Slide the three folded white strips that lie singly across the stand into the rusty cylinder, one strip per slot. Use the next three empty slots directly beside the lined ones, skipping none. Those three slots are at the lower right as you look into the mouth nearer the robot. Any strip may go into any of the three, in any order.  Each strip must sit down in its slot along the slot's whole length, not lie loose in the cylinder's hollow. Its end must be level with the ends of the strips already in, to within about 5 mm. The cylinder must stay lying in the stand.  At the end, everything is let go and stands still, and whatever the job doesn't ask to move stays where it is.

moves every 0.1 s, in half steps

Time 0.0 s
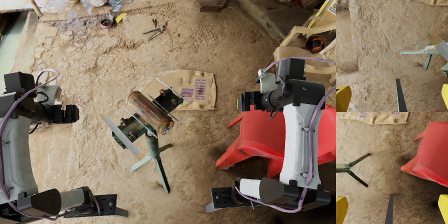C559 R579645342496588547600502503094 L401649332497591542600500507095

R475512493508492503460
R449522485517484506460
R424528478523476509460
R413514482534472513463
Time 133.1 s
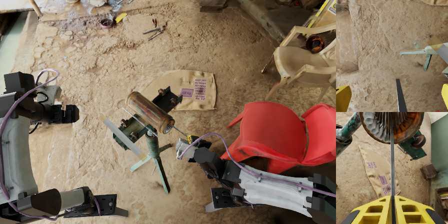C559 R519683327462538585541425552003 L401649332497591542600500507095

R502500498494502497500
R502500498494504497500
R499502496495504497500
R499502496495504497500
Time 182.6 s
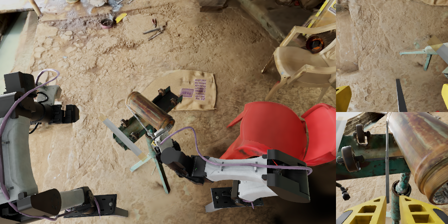C559 R486680323446537575580496559013 L401649332497591542600500507095

R469498524501494508500
R467496525501494508500
R471500522501494506500
R474500516501494506500
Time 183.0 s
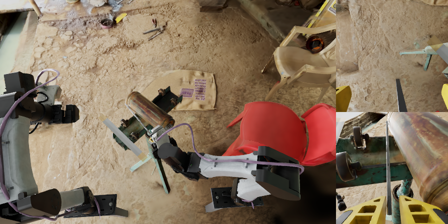C559 R483681327445537575580497560013 L401649332497591542600500507095

R478498513501494506500
R480498513503496506500
R480498513503496506500
R480498515503496504500
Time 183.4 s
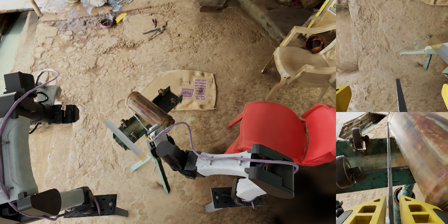C559 R481682330445536575580498560013 L401649332497591542600500507095

R484498512501496504500
R487494508501496504500
R490494501501496504500
R492496501501496504487
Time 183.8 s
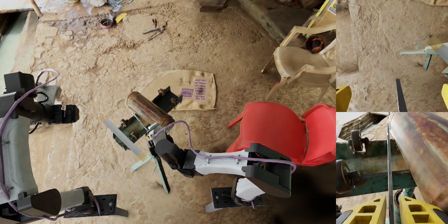C559 R480682331445536575580498560008 L401649332497591542600500507095

R492498501501496504487
R492498501
R494498503
hold
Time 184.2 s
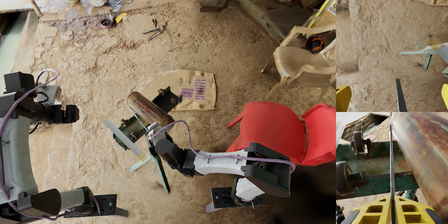C559 R479682331443535574579499561003 L401649332497591542600500507095

hold
hold
hold
hold
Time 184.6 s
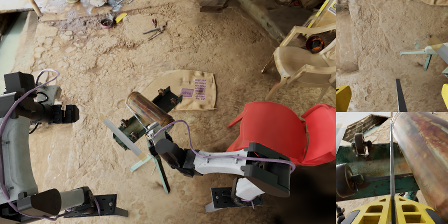C559 R478682331443535574579499561003 L401649332497591542600500507095

hold
R504476487
R507450475
R526422454
R546398437
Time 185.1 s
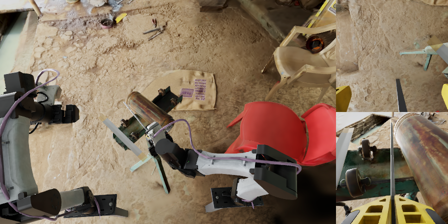C559 R479675327441534573578499563003 L401649332497591542600500507095

R571418442501500494497
R589452458500500484497
R593486473501500476497
R598506477502498467497
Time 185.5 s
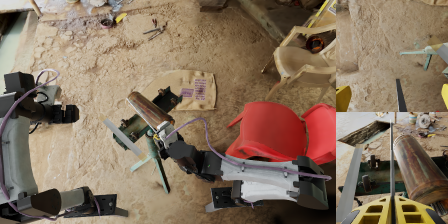C559 R489660321439531573576499565003 L401649332497591542600500507095

R602520480503494461497
R602526482503492459497
R604526482502488457497
R602526480502486457497
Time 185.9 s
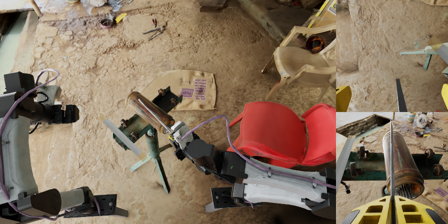C559 R503656319441535572574488566003 L401649332497591542600500507095

R598530477500484458497
R594528467502486455497
R591524457502486453497
R579518459502488457497
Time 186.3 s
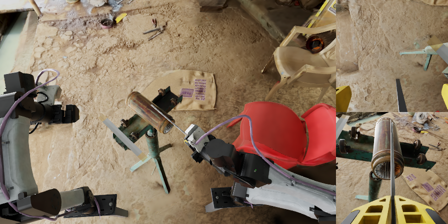C559 R517656316443542571568475569003 L401649332497591542600500507095

R574506450504494459497
R572502438508498458497
R570504438510504458497
R581504455511514462497
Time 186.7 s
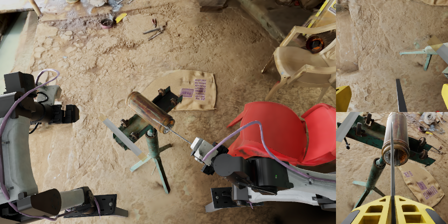C559 R522653304442548566555463575003 L401649332497591542600500507095

R584510478515522466497
R579516489518524467497
R570540498526524468497
R561556504532522469497
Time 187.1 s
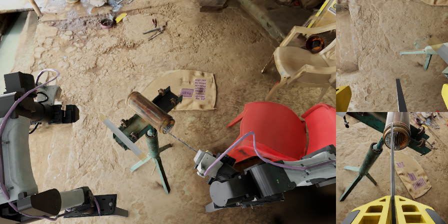C559 R527656298450553569550452572003 L401649332497591542600500507095

R552566513538518471497
R545568520541514474497
R537548521536510483497
R526530527538506485497
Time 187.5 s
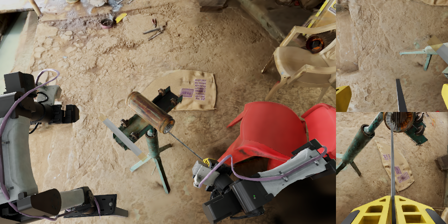C559 R531669296462550577544436563003 L401649332497591542600500507095

R520518532540500482497
R516510530536498485497
R512504529536496485497
R508498529536494483497
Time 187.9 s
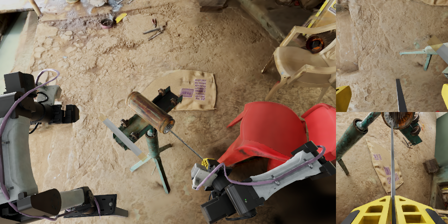C559 R531673298464544583539427556003 L401649332497591542600500507095

R510498531536494481497
R510496527532494483497
R509494523532494483497
R507496523532494482497
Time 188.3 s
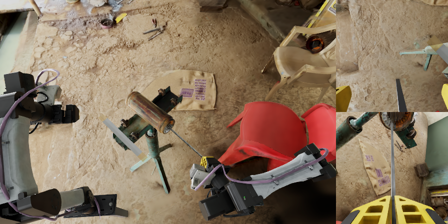C559 R531674301465537586533419548003 L401649332497591542600500507095

R509498525533496479497
R511496521528496484497
R510492515523498489497
R512490511519498491497
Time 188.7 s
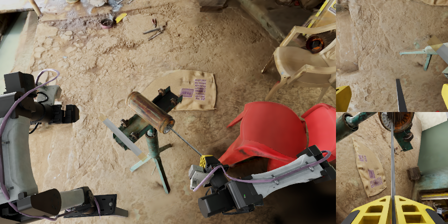C559 R531675303464533587527414544003 L401649332497591542600500507095

R514492510515500492497
R515494510515502492497
R516496512513502494497
R515496510511502494497
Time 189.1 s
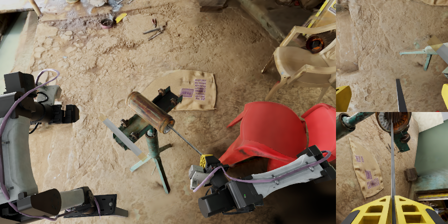C559 R531675303465530589526412540003 L401649332497591542600500507095

R511498507507502495497
R506496503506502497497
hold
hold
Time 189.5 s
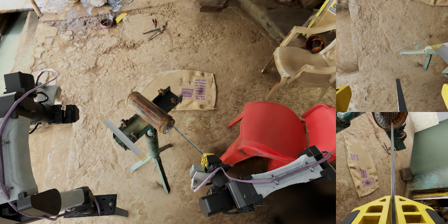C559 R532674304466527590525410537003 L401649332497591542600500507095

hold
hold
hold
hold
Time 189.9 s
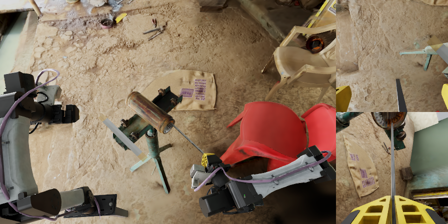C559 R533674304466527590526411537003 L401649332497591542600500507095

hold
R498504500
R498508502
R500510502
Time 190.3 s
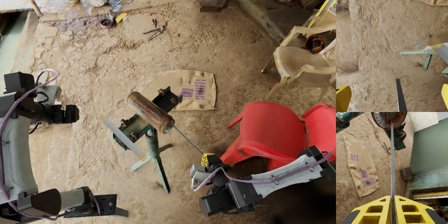C559 R533674304466527590526411537003 L401649332497591542600500507095

R501512504
R503512506
R503510506
R499508504
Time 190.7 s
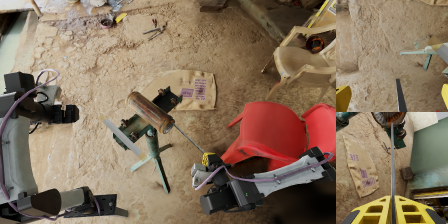C559 R534675305466527590527411536003 L401649332497591542600500507095

R494508503
R494508501
R494508501
R494506501
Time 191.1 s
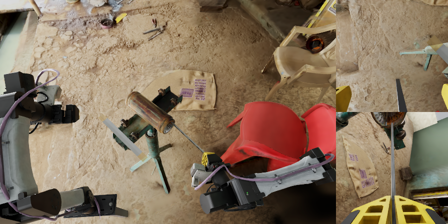C559 R533675306466526590526410536003 L401649332497591542600500507095

R494508501
R494508501
R494508501
R494508501
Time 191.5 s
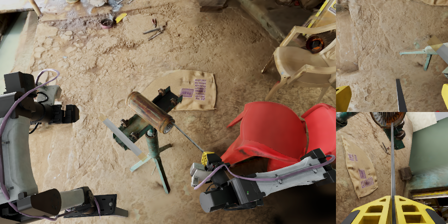C559 R533675306466526591526410535003 L401649332497591542600500507095

R496508499
R496510499
R496510499
R496510499
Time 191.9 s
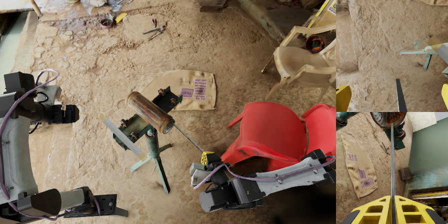C559 R533675306466526591526410535003 L401649332497591542600500507095

R498506498
R498504498
hold
hold
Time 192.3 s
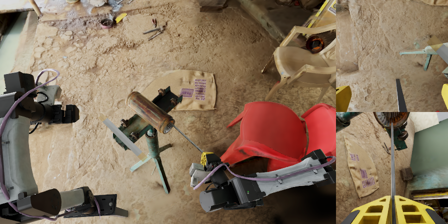C559 R532676306466527590525410537003 L401649332497591542600500507095

hold
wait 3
R498502500
hold
R498502502
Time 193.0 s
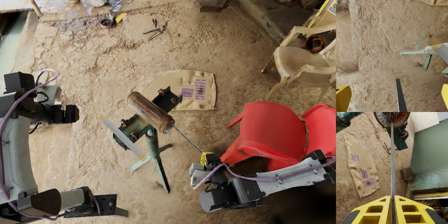C559 R532676306466528590526411537003 L401649332497591542600500507095

hold
R498500502
hold
hold
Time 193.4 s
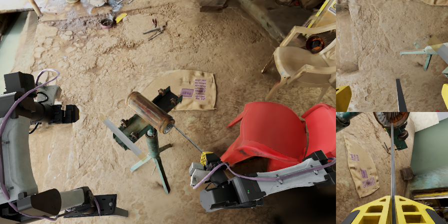C559 R532676307466527590526411537003 L401649332497591542600500507095

hold
hold
hold
hold
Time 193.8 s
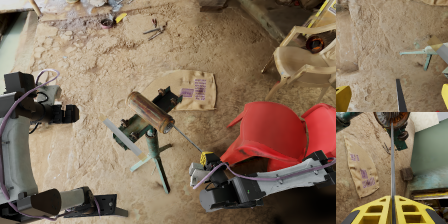C559 R532676306466527590525411537003 L401649332497591542600500507095

R498500500
hold
R498500502
R498500502
R498500502
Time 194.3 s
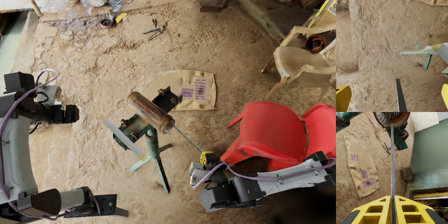C559 R532676307466527590525411537003 L401649332497591542600500507095

R496500501
hold
hold
hold
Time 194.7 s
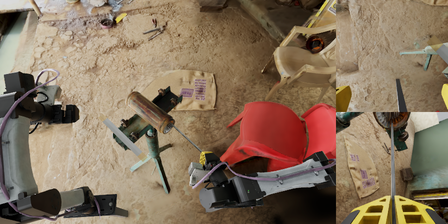C559 R531676307466527590525411537003 L401649332497591542600500507095

hold
R500502502
hold
R501502504
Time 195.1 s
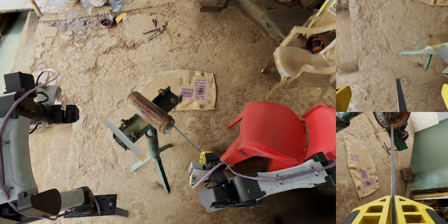C559 R531677307466527590525411537003 L401649332497591542600500507095

hold
hold
R500500502
hold
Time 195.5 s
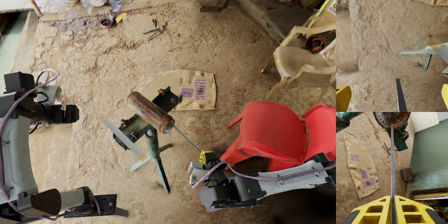C559 R531677307466527590525411537003 L401649332497591542600500507095

hold
hold
hold
R500502502
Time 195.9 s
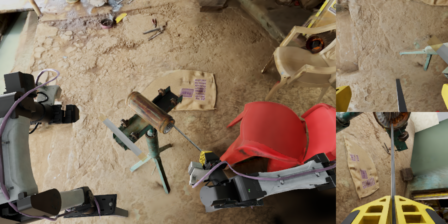C559 R531677307466527590525411537003 L401649332497591542600500507095

hold
R501500504
hold
R501500504
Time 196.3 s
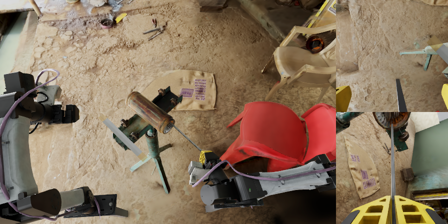C559 R531677308465528590526411537003 L401649332497591542600500507095

hold
hold
hold
hold
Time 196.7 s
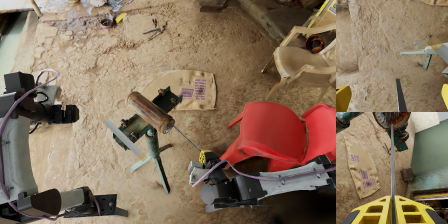C559 R531677308465528590526411537003 L401649332497591542600500507095

hold
R500502502
R501502504
R501502504
